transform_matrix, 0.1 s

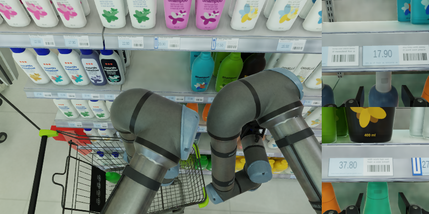R 583 -306 -76, 98 0 -20, 0 -100 0, 53. L 585 3 -82, 98 0 -20, 0 -100 0, 56. Camera 72 1 749, 52 5 -85, 5 -100 -2
right matrix: 0.202 -0.003 0.979 0.583 0.003 -1.000 -0.004 -0.306 0.979 0.004 -0.202 -0.076; gripper: 0.053
left matrix: 0.201 -0.004 0.980 0.585 0.001 -1.000 -0.004 0.003 0.980 0.001 -0.201 -0.082; gripper: 0.056

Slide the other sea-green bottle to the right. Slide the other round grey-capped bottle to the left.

right matrix: 0.201 -0.003 0.980 0.583 0.001 -1.000 -0.004 -0.304 0.980 0.002 -0.201 -0.075
left matrix: 0.205 -0.004 0.979 0.584 0.003 -1.000 -0.005 -0.001 0.979 0.004 -0.205 -0.078
